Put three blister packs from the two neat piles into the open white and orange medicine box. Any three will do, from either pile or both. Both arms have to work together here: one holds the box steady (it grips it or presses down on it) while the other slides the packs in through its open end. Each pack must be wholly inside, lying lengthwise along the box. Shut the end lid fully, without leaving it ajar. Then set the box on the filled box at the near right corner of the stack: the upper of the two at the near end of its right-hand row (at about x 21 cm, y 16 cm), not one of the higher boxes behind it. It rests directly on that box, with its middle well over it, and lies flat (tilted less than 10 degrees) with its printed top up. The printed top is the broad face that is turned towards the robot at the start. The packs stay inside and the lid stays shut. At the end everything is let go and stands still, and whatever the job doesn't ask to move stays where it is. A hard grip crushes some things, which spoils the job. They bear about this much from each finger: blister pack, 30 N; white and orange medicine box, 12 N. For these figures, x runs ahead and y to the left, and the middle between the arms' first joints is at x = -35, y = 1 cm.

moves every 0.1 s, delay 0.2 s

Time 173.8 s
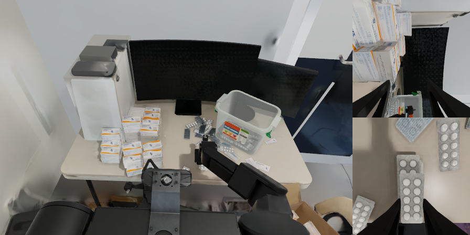C543 R536729407501597523600500495033e582668341 L473695385485504599502400504056e429704279

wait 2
R500502500
R500502500
R501503500
R500503500
R500503499
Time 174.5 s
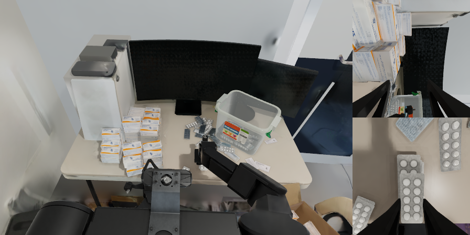C543 R535729408501597522600500494033e582668341 L473695385485504599502400504056e429704279

R500503499
R500502499
R500502498
R500502498500500500514
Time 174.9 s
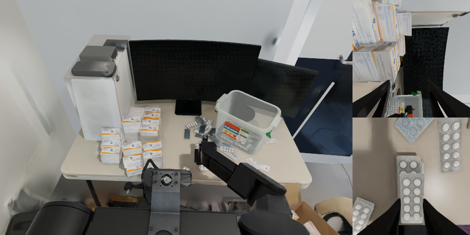C543 R535729408501597523600500494033e582668341 L473695385485504599502400504056e429704279

R500502498
hold
R500500500500500500493
R499500500500500500492
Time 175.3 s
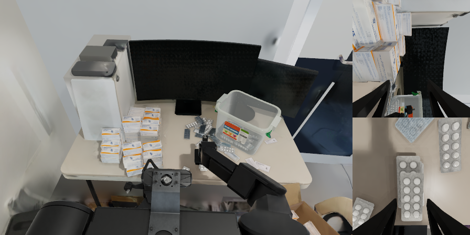C543 R536730408501597523600500494044e582668341 L473695385485504599502400504056e429704279

R500500500500500500494
hold
hold
hold
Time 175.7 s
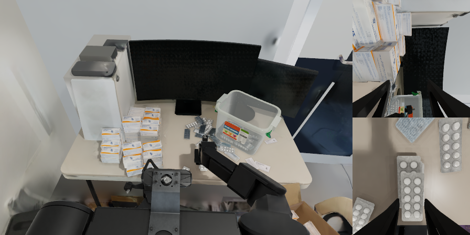C543 R535729408501597523600500494037e582668341 L473695385485504599502400504056e429704279

R500500500500500500512
R500500500500500500512
R500500499500500500508
hold
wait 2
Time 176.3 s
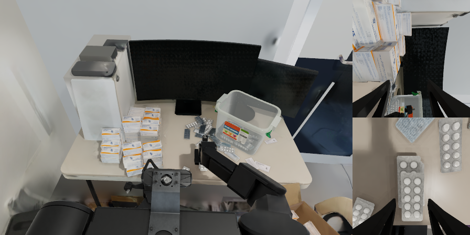C543 R535729408501597523600500494047e582668341 L473695385485504599502400504056e429704279

R501495500
R503490501
R503483502
R502478503
R504469506503500499500
R508463506504500498500
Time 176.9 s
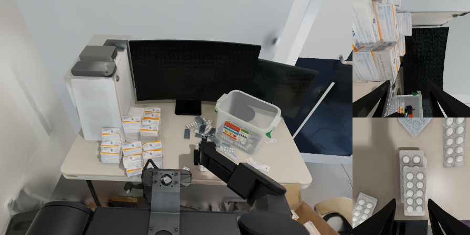C543 R534728406500598520600501494047e582667341 L473695385485504599502400504056e429704279

R515463496509499499500e528480498
R522465486514499499500e539484487
R528472475514497499500
R523478474515497500500
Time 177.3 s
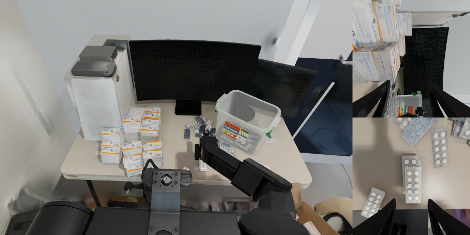C543 R536716406502596527600500493047e587663341 L473695385485504599502400504056e429704279

R514491474508498501500
R513492478507498500500
R515486487510499500500
R517489483507500500500
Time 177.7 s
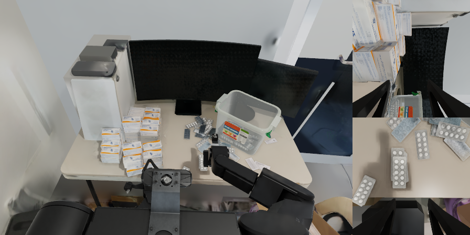C543 R543710397502591542600500495047e599662332 L473695385485504599502400504056e429704279

R516493485505500500500
R510493491504499500500
R511493492504500500500
R510493493504501499500
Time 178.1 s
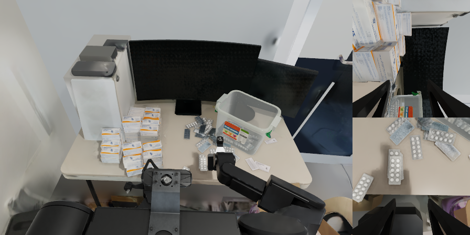C543 R547707392502586550600500496047e604663326 L473695385485504599502400504056e429704279

R511495492503501499500
R510495493504500500500
R511496492503500500500
R511495492503500499500
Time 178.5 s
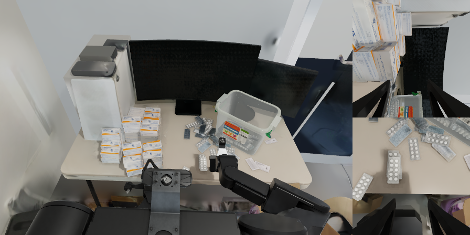C543 R548706390502584555600500496047e606663323 L473695385485504599502400504056e429704279

R509494496
R506496496
R507498498
R506497499
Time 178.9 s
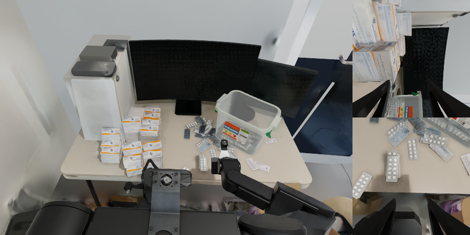C543 R550705388502582557600500497047e608663320 L473695385485504599502400504056e429704279

R507498498
R507497499
R505498499
R502499500
hold
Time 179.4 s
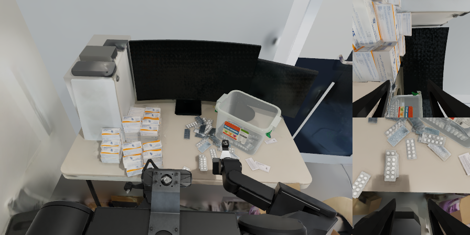C543 R551705388502582557600500496047e609662320 L473695385485504599502400504056e429704279

hold
hold
hold
hold
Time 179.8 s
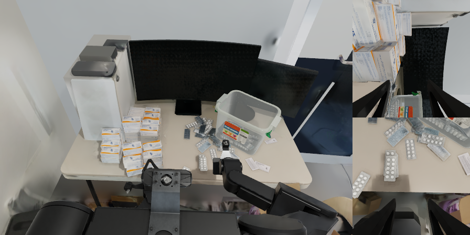C543 R551704388502582557600500496047e609662319 L473695385485504599502400504056e429704279

hold
hold
hold
hold
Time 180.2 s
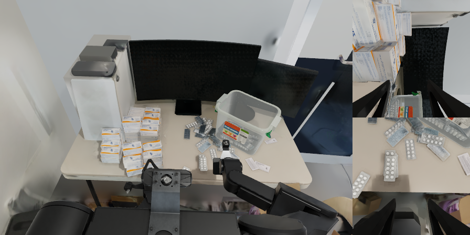C543 R551704388502582557600500496047e609662319 L473695385485504599502400504056e429704279

hold
hold
hold
hold
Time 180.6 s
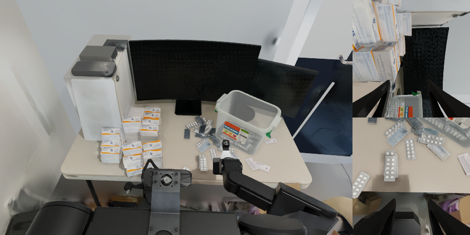C543 R551704388502582557600500496047e609662319 L473695385485504599502400504056e429704279

done
